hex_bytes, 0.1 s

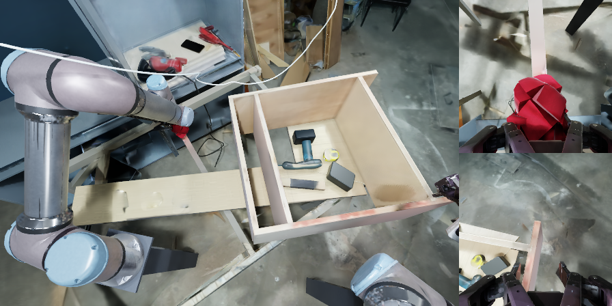R 517 620 124, 22 96 15, 32 7 -94, 64. L -344 960 640, 0 100 0, -89 0 -46, 65. Camera 966, -7 90 43, 100 8 0

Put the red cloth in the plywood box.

8008008008008008004787FE7FF805800800800BA5
